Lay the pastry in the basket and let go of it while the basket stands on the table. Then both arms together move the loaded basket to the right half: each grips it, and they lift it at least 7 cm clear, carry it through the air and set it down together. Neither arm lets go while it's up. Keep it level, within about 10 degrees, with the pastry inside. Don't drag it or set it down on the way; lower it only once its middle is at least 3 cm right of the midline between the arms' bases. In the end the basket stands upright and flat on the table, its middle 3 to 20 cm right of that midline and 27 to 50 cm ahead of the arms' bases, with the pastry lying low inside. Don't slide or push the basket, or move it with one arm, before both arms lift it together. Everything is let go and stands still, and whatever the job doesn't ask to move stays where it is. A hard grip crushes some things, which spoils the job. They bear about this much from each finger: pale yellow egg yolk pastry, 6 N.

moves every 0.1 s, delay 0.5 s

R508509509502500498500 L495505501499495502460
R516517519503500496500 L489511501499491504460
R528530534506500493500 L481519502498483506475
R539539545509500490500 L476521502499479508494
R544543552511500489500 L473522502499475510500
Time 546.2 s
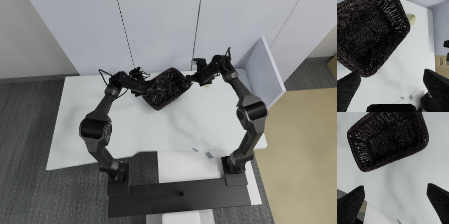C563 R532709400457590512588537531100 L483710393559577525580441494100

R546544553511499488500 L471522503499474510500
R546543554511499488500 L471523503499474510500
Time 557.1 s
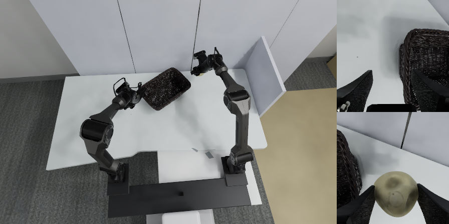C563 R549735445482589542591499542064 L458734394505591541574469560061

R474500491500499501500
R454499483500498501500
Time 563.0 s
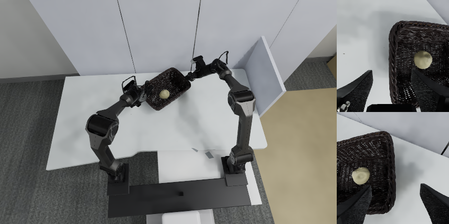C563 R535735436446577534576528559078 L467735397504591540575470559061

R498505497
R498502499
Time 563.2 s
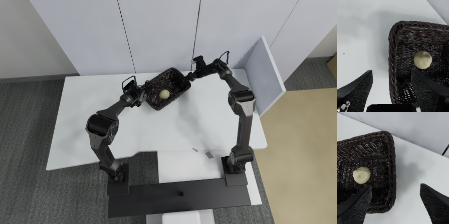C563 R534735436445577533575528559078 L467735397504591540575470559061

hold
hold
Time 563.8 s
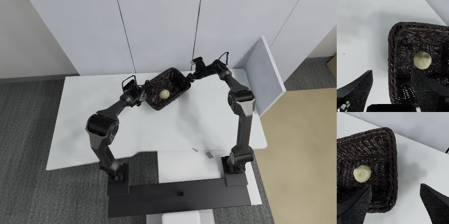C563 R534737435445577532575529560078 L467735397504591540575470560061

R484520509498500500480 L502525512
R477528513498500500491 L502536517498500500500
R475530516 L502540520
R482523515 L502531518
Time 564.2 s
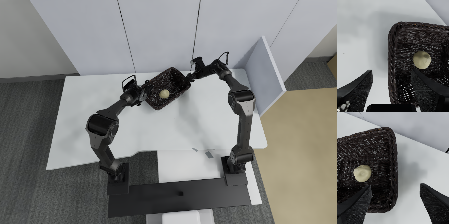C563 R534737435444577532575529560078 L467735397504591540575470560061

R489515514 L500522515
R496505511503502499500 L499510510
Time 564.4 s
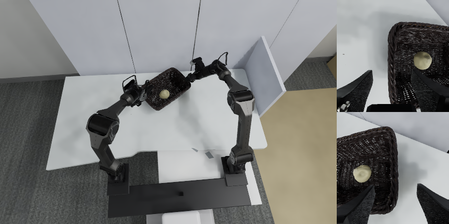C563 R532739435444577531574530560063 L467737398503592540575471560061

R500499509503502499500 L498503507
R502496508503502499500 L498500505
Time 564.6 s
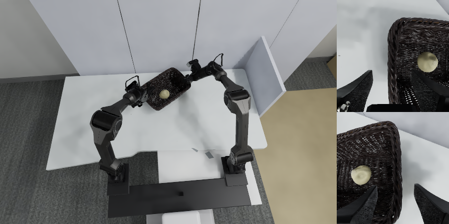C563 R526746436444578527573532560059 L468745401503593537575474560061

R502496507 L498500505
R502496507 L498500505
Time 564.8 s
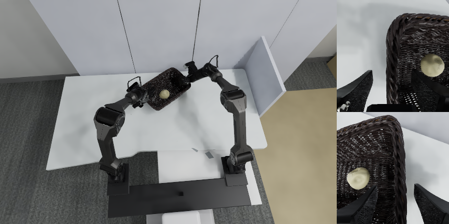C563 R524750437444578527573532560059 L468749402503593537575474560061

R502496506 L498500503
R502497505 L499500502
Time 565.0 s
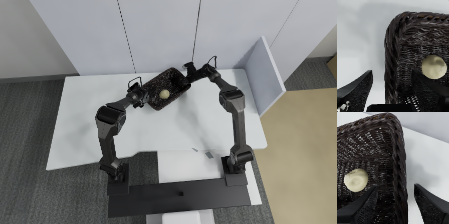C563 R523751438444578527574532560059 L468751403504593537576473560061

R501498503
R501498502
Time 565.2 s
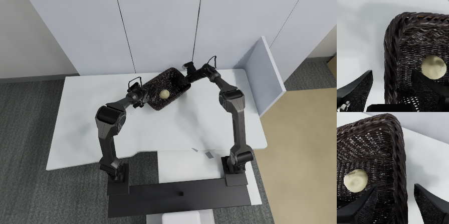C563 R523751438444578528574532560059 L468751403504593537575473560061

hold
hold
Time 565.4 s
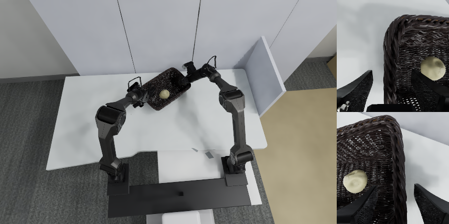C563 R523751439445578529574531559059 L468750404504592538575472560061

hold
R500500500500500500460 L500500500500500501460
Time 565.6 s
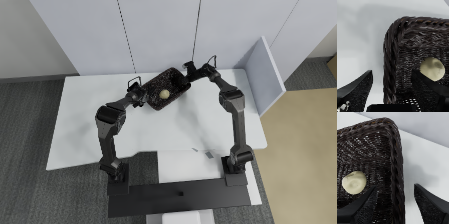C563 R523750439445578529575530559059 L468750404504592538575472560061

R500500500500500500460 L500500500500500500460
R500500500500500500460 L500500500500500500460
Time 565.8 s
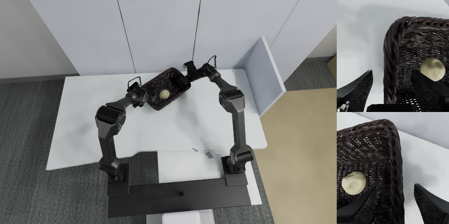C563 R523750439445578530575530559059 L468751404504592538575472560061

R500500500500500500477 L500500499500500500473
R498500498500498500488 L501499500501500500488
R498500498499498500488 L501499499500499500488
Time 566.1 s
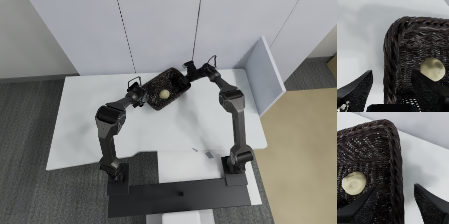C563 R523750439445578530575530559051 L468751404504592538575472560053

R498500498499498500488 L501499500500499500488
R499500497 L501500500
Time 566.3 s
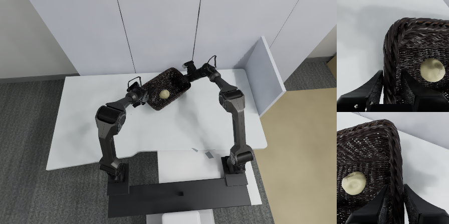C563 R524750440445578531575530558013 L467751404503592538575472560012

R499500498 L501499499
hold
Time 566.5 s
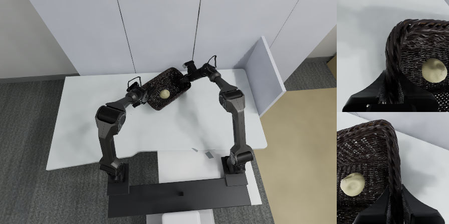C563 R524750440445578531575530558013 L467751404503592538575473560012

hold
R500500498
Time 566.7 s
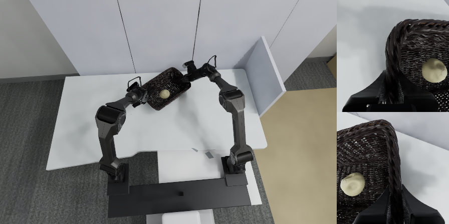C563 R524750440445578531575530559013 L467751404503592538575473560012

hold
hold
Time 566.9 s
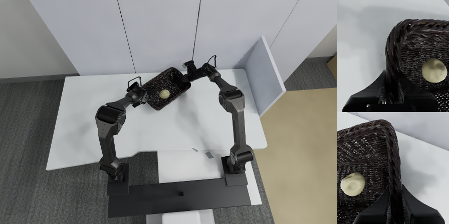C563 R524750440445578531575530559013 L467751404503592538575473560012

hold
hold
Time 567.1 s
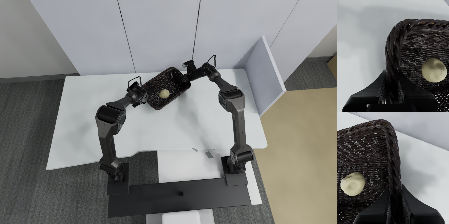C563 R524750440445578530575530559013 L467751404503592538575473560012

hold
hold
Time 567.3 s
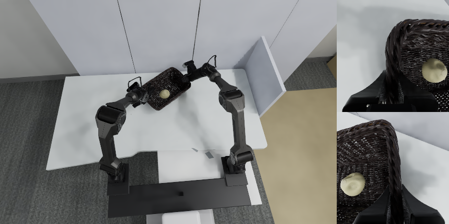C563 R524750440445578530575530559013 L467751404503592538575473560012

hold
R500491498 L500491500
R500483498 L500483500
R500463499 L499463501
R500443500 L499444504
R507428497 L507431501503501499490
R514424493 L513427497503501499490
R533445482 L532447485
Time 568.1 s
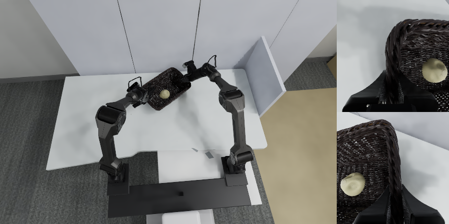C563 R524750440445578529575530559013 L468750404502593537575474561012

R550467472 L549467475
R560487466 L560485469
